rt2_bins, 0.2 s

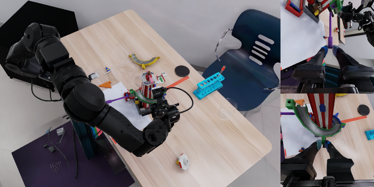R 311 -107 113, 18 66 -72, 97 -26 0, 9. L 131 41 116, 51 -78 -36, -12 -48 87, 13. Camera -98 -572 1094, 33 47 -82, 83 -56 1

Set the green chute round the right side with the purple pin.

0 128 128 125 128 128 128 255 128 128 128 128 128 128 255
